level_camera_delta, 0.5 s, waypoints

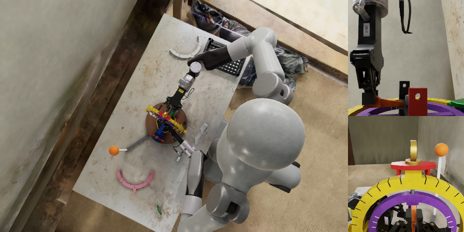R -29 1175 179, -53 -2 -85, -85 0 53, 7. L -51 1232 125, -68 0 73, -1 100 -1, 18. Camera 1434, 0 99 13, 100 0 0

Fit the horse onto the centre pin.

R500503500500500500493 L500500500500500500482
